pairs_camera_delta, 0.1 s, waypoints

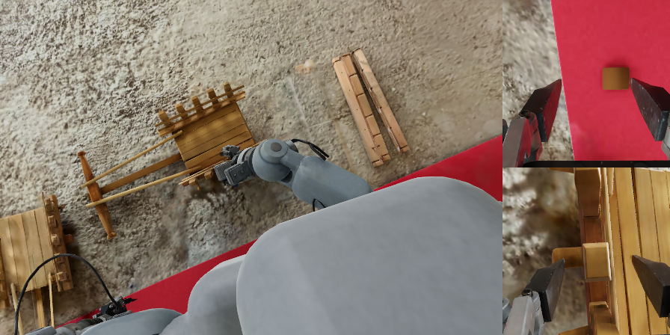R -78 -10 1141, -43 1 90, -39 -90 -17, 61. L -307 389 1018, 36 6 93, 29 94 -18, 61. Camera 1191, 0 -19 -98

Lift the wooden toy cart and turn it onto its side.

R: position x=+0 y=+1 z=-1 rotation rx=+0.0 ry=+0.0 rz=-0.1 grip=-1 | L: position x=+0 y=+1 z=+0 rotation rx=+0.2 ry=+0.5 rz=-0.6 grip=+1
